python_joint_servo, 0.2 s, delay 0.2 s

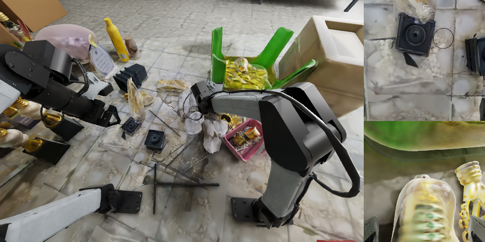R joints 29 120 76 -20 48 32, 456 -158 45, 62 -51 -60, -38 -86 34, 78. L joints 9 76 77 -78 6 23, 255 291 198, 24 -7 -97, -26 -97 1, 97. Camera 53 4 541, 50 5 -87, 5 -100 -2
right.servo_j([0.511, 2.101, 1.326, -0.345, 0.837, 0.560])
right.gripper.move(0.078)
left.servo_j([0.157, 1.329, 1.342, -1.358, 0.109, 0.406])
left.gripper.move(0.097)

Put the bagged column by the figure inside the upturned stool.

right.servo_j([0.502, 2.110, 1.293, -0.309, 0.824, 0.535])
right.gripper.move(0.062)
left.gripper.move(0.098)
